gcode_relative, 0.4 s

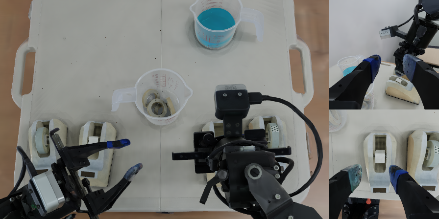R 293 -87 95, 41 3 -91, 5 -100 -1, 34. L 252 49 203, 45 -87 21, -88 -48 -8, 29. Camera 157 -10 733, 29 3 -96, 0 -100 -3

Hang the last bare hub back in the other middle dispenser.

T1 G91 G1 X-6.7 Y-2.7 Z31.9 A-0.5 B-0.1 C0.0 S45.3
T2 G91 G1 X0.0 Y0.0 Z0.0 A0.0 B0.0 C0.0 S30.2
